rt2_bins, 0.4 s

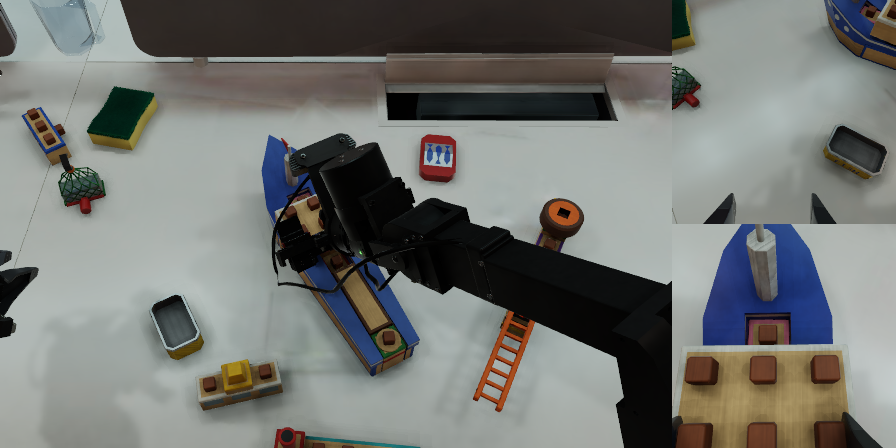R 438 17 95, 61 35 -71, 50 -87 0, 77. L 305 322 188, 67 -37 -64, -48 -88 0, 35. Camera -3 -8 719, 57 2 -82, 3 -100 0

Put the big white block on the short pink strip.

0 135 133 141 136 117 127 150 128 128 128 128 128 128 151
